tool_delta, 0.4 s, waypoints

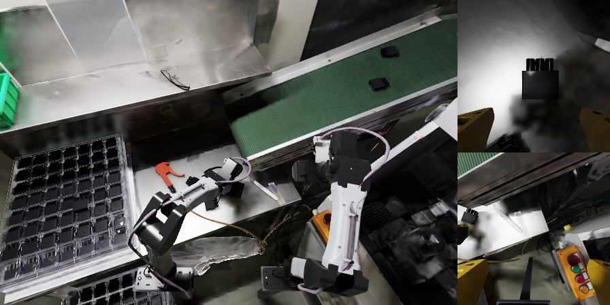R 295 667 393, 1 87 50, 100 -2 2, 94. L 18 909 460, 16 89 43, 95 -1 -32, 82. Camera 983, 2 82 57, 100 -2 0

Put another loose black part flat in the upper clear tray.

R500500500 L502508565502501501501
